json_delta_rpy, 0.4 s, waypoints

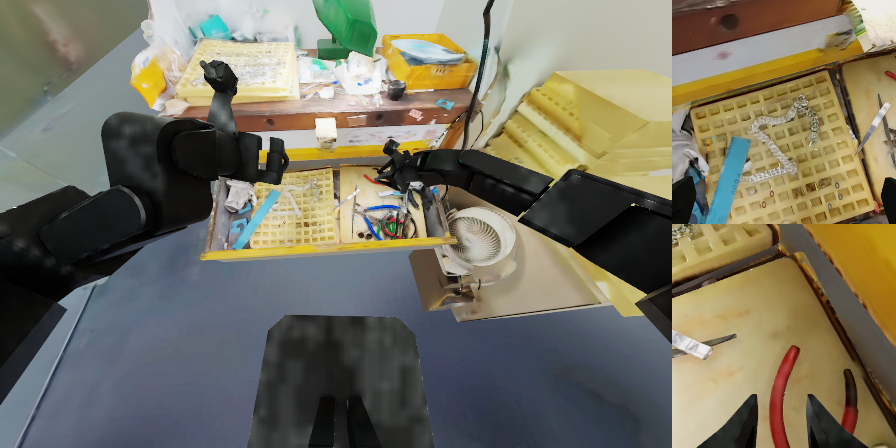R 645 -103 92, 44 65 -62, 89 -40 22, 25. L 503 169 272, 74 -17 -66, -23 -97 0, 99. Base. Camera 219 21 505, 52 1 -85, 2 -100 0

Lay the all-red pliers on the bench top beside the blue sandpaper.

{"right": {"position": {"x": 10.6, "y": 13.5, "z": -21.8}, "rotation": {"roll": 0.0, "pitch": 0.3, "yaw": 0.0}, "grip": 0.24}, "left": {"position": {"x": 0.1, "y": 0.1, "z": 0.1}, "rotation": {"roll": 0.0, "pitch": -0.1, "yaw": 0.0}}}
